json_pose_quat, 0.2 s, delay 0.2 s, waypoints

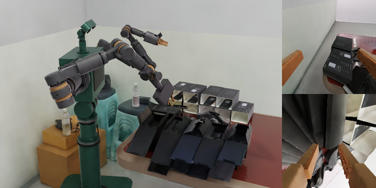R 516 122 111, 50 41 -76, 41 66 63, 26. L 457 403 422, 94 -1 -35, -1 -100 -1, 72. Camera 525 -1775 855, -10 93 -34, 99 11 0
{"right": {"position": [0.516, 0.122, 0.111], "rotation": [0.185, 0.288, 0.893, 0.291], "gripper": 0.026}, "left": {"position": [0.457, 0.403, 0.422], "rotation": [0.001, -0.821, 0.006, -0.570], "gripper": 0.072}}

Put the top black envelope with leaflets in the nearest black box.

{"right": {"position": [0.525, 0.131, 0.103], "rotation": [0.183, 0.286, 0.893, 0.294], "gripper": 0.024}, "left": {"position": [0.457, 0.401, 0.424]}}
